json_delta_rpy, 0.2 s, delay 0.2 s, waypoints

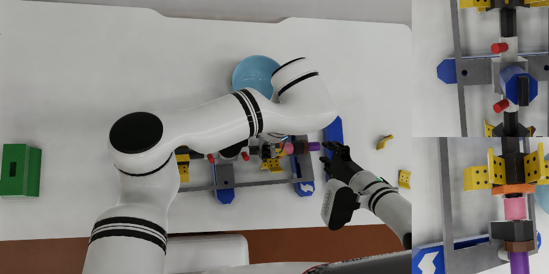R 296 -237 107, 60 4 -80, 80 4 60, 33. L 309 -54 172, 1 -17 -98, 100 0 1, 28. Camera 153 197 892, 23 -17 -96, -5 -98 17

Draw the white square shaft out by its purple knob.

{"right": {"position": {"x": 12.5, "y": 9.1, "z": -16.1}, "rotation": {"roll": 0.0, "pitch": 0.4, "yaw": 0.3}, "grip": 0.57}, "left": {"position": {"x": -0.4, "y": -0.4, "z": 0.2}, "grip": 0.46}}
